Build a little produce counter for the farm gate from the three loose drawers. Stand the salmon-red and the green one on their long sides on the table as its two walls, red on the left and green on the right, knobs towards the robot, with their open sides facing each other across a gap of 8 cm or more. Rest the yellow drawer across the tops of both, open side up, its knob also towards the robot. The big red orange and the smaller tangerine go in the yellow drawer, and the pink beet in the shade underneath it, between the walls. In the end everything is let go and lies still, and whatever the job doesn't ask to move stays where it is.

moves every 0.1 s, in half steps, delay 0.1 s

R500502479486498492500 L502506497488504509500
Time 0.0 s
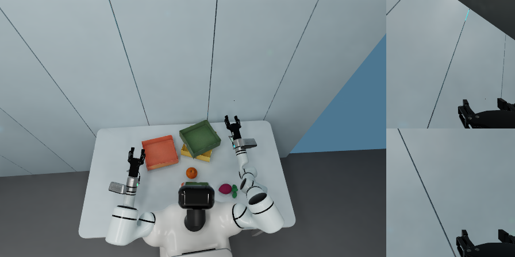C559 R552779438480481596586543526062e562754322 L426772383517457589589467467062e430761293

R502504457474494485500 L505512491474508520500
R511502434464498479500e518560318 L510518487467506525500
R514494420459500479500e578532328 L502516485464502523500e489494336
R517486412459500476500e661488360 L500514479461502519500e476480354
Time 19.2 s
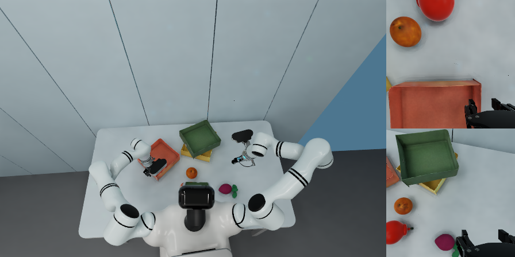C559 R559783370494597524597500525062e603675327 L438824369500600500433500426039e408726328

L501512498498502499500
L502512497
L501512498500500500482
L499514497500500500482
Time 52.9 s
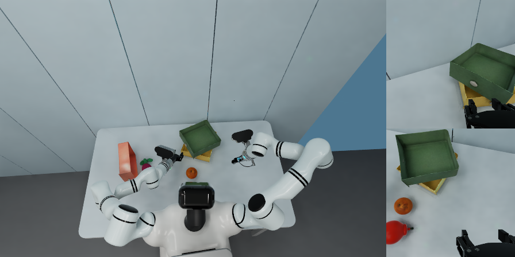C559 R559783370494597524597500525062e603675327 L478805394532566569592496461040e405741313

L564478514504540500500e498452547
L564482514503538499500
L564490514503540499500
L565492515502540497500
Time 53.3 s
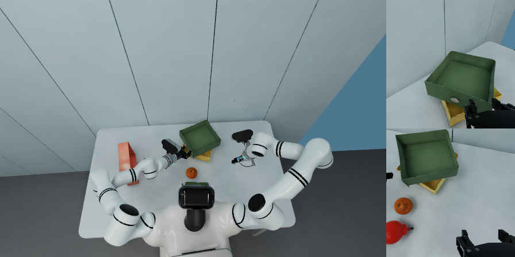C559 R559783370494597524597500525062e603675327 L491802396550564558577498436040e406730323

L540492512501524498500
L537490512501520498500
L540502507501524498500
L540496512501522498500
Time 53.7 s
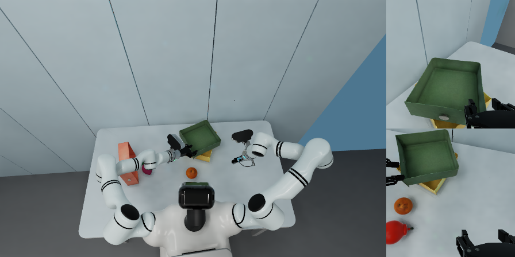C559 R559783370494597524597500525062e603675327 L500803397561564547563497423040e411720333

L531492507501516498500
L529498503501512498500
L522506501501510498500
L522508499501510498500
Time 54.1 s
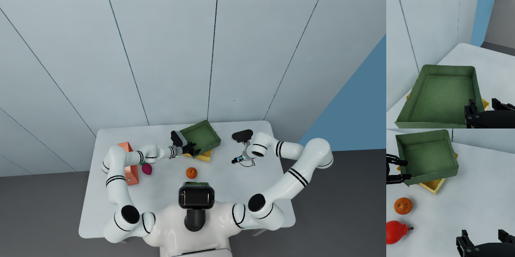C559 R559783370494597524597500525062e603675327 L505803399566563541555498417040e419714339

L517508498498508499500
L515508497498508499500
L517504498500508500500
L514506496500508500500
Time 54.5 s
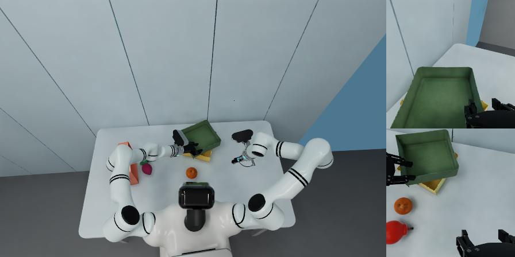C559 R559783370494597524597500525062e603675327 L507804400568563538551497414040e424714341

L514508496500508500500
L508506498
L507504495
L502502497
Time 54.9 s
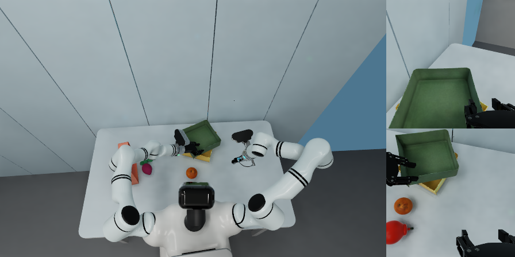C559 R559783370494597524597500525062e603675327 L509805400569563535548497412040e426715341

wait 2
L501506498
L501510498
L502514497
L500516496
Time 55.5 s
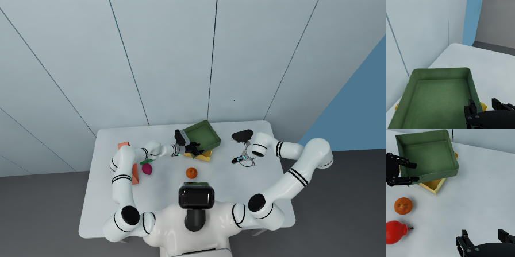C559 R559783370494597524597500525062e603675327 L509806400569563535547497412040e426716341

L499514497e493524491
L501514498e493524491
L498516499
L499514497500500500482
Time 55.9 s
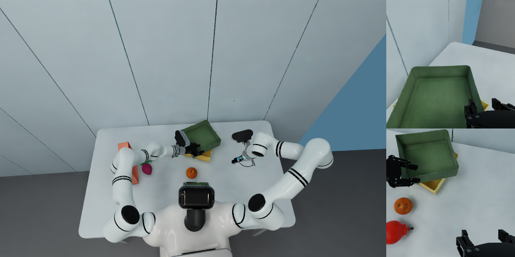C559 R559783370494597524597500525062e603675327 L509808400569563535547497412040e426719340

L504510498500500500482
L504512498500500500488
L503514499
L501514498e499524490
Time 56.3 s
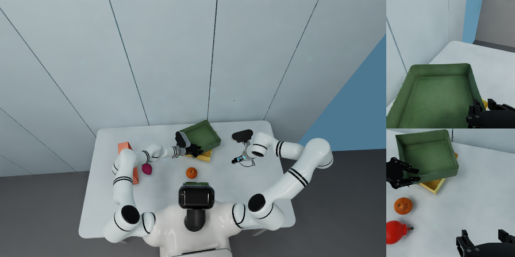C559 R559783370494597524597500525062e603675327 L510810400569563535547497412022e427722339

L502512497e497524489
L499516497
L501516498
L504512498
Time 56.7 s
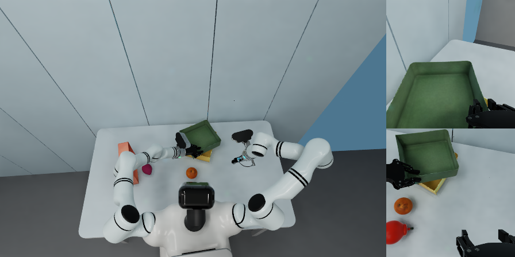C559 R559783370494597524597500525062e603675327 L510813400569563536547498412022e427725338

L504508498498500499478
L501506498498500499478
L501504498500500500489
Le496510495
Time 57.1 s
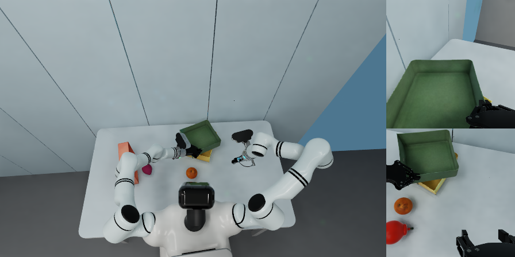C559 R559783370494597524597500525062e603675327 L510814400569563535547497412002e428727337

hold
hold
hold
hold
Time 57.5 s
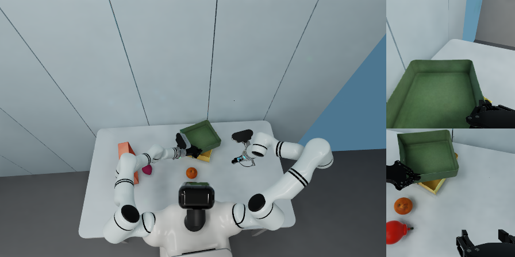C559 R559783370494597524597500525062e603675327 L510814400569563535547497412002e428727337

hold
L501474498
L500448500
L485436503498492492498
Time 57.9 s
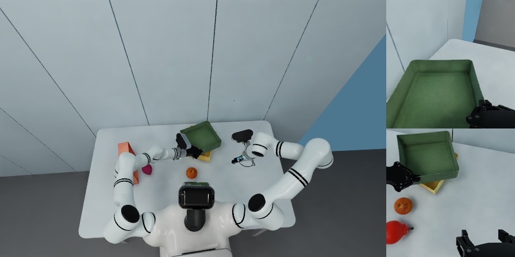C559 R559783370494597524597500525062e603675327 L511812398570563534547496412002e426726337

L467438504494484483498
L471468502495488488498
L482490508499494497498
L498496503
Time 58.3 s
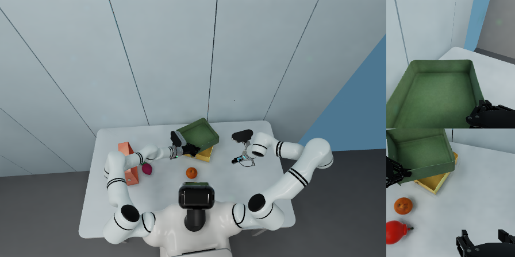C559 R559783370494597524597500525062e603675327 L507803398572559537552489415002e418721336

L501494503
L500494504
L499494506
L500496504e496506495
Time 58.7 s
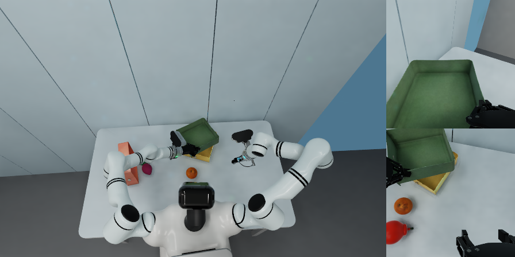C559 R559783370494597524597500525062e603675327 L507803398572559537553489416002e417721336

Le496508495
hold
hold
hold
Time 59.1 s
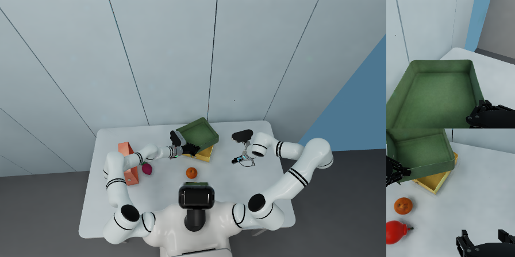C559 R559783370494597524597500525062e603675327 L507803398572559538553490416002e417721335

hold
hold
hold
hold
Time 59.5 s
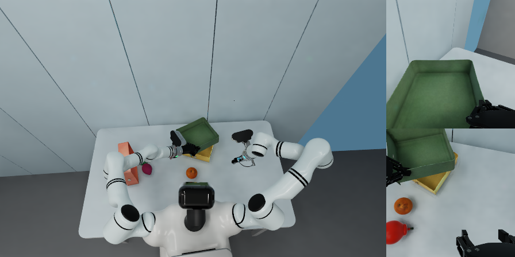C559 R559783370494597524597500525062e603675327 L507803398572559537552490416002e417722335

L483492493495490488498
L469484486491482476498
L452490483488476472498
L450492482487474471498
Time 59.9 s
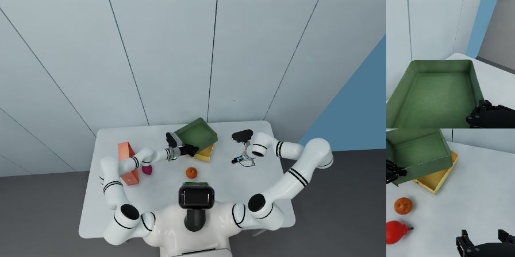C559 R559783370494597524597500525062e603675327 L504800397575552541557481420002e411726330

L453494477486474473498
L453492477486476473498
L455490478486476473498
L453492477487476471498
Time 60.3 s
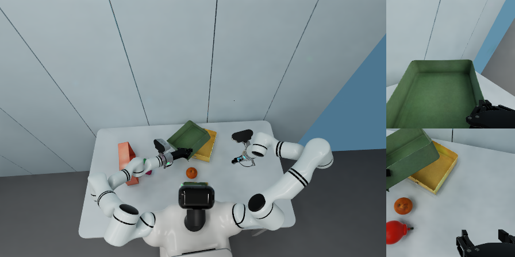C559 R559783370494597524597500525062e603675327 L495797393576541550564462433002e402735316

L458490473487476471498
L457490470486474473498
L460488470486476473498
L457490470486476473498
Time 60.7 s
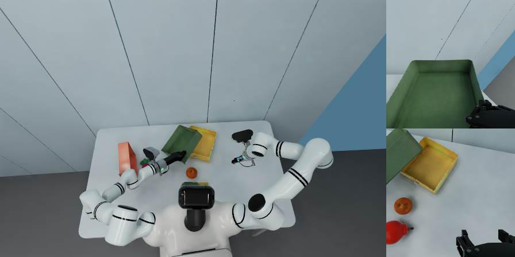C559 R559783370494597524597500525062e603675327 L487794388574531560565444449002e398741300

L457488470487474471498
L458486469487474471498
L455488469487474471498
L455488474488476472498
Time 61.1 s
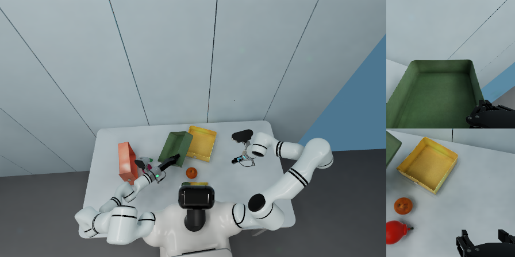C559 R559783370494597524597500525062e603675327 L478792383567524570560428466002e398745284

L455490478489476471498
L454490480489476471498
L453492486489478468498
L452492491490478469498
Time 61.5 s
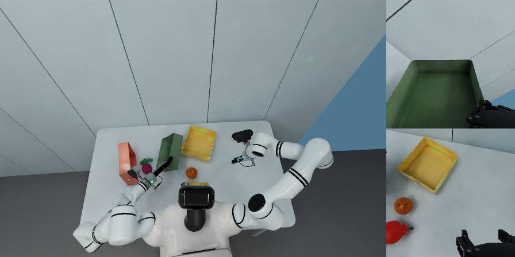C559 R559783370494597524597500525062e603675327 L468790379559517579548414482002e400747272

L449494496490480469498e519508467
L449498500491482467498
L448502506493482468498
L450500510492484465498
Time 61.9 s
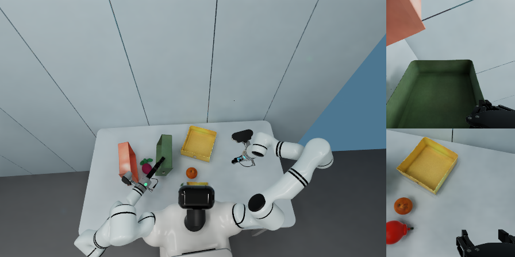C559 R559783370494597524597500525062e603675327 L457790378550510586529405494002e403748266

L471498506496490479498
L475498506498492483498
L474498508496492479498
L469502510495492481498
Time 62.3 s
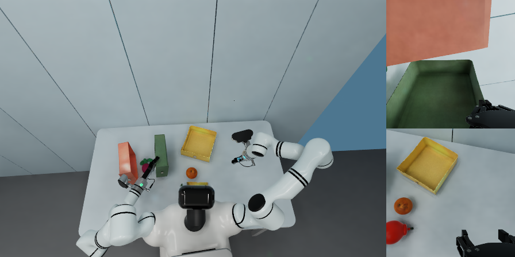C559 R559783370494597524597500525062e603675327 L450791380544506590513401500002e404749266

L484494507498496487498
L491502504501498491498
L494508503500498493498
L494510503499498495498
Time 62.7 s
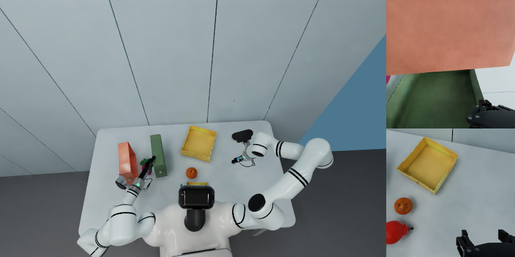C559 R559783370494597524597500525062e603675327 L445792381541504591504400503002e405750268

L498504503500498493498
L498504503
L499504502500500496498
L499504502500500496498
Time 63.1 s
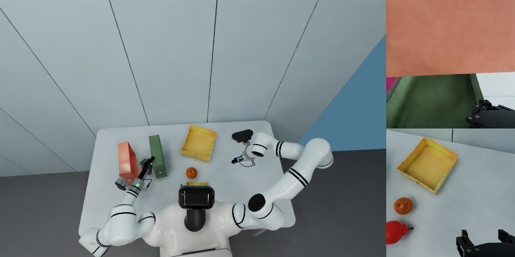C559 R559783370494597524597500525062e603675327 L444794381540504592501400504002e405751269

L499504502500500496498
hold
L503498502
L504496500
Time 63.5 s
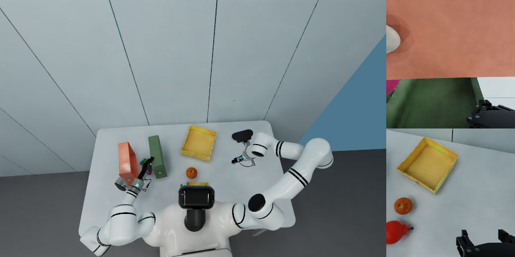C559 R559783370494597524597500525062e603675327 L443795381539503592499400504002e406751270

L504496500
L504496500
L504496500
hold
hold
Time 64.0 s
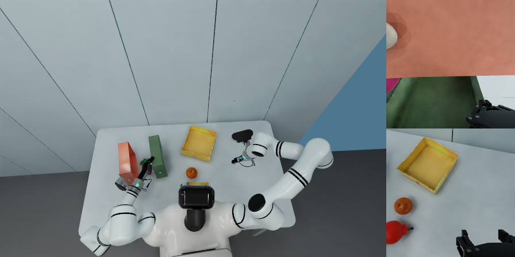C559 R559783370494597524597500525062e603675327 L443795381540503592499400504002e406751270

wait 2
L500506500
L498510499
L500510500
L502508501
